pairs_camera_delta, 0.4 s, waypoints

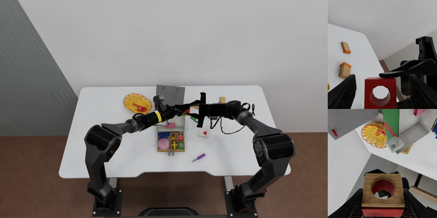R 116 3 950, -79 -3 62, -13 98 -13, 36. L 92 -10 951, 86 -34 38, 38 -6 -92, 60. Camera 1027, 0 -54 -84

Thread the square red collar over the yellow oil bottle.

R: position x=+0 y=+0 z=+0 grip=-13 | L: position x=+0 y=+1 z=+3 rotation rx=-0.1 ry=-0.8 rz=-0.2 grip=+1
